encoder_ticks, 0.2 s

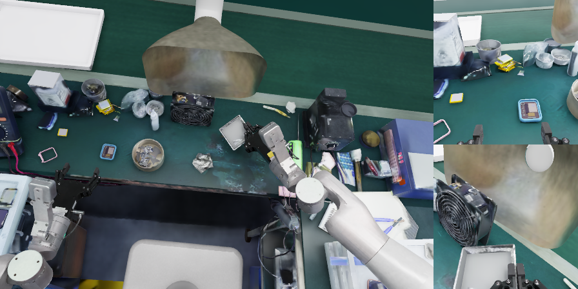R joints 27 54 -61 -103 41 5 -10, 499 -131 116, 79 51 -34, 60 -76 24, 2. L joints 48 22 -9 -122 -22 5 1, 348 297 69, 94 -7 -34, -7 -100 0, 70. Camera 148 15 847, 37 -8 -93, 6 -99 11
2357,2662,1353,876,2511,2104,1931,2,2597,2295,1943,663,1793,2100,2056,70

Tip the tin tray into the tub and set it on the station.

2390,2745,1348,880,2643,2096,1908,0,2597,2295,1943,663,1793,2100,2056,70
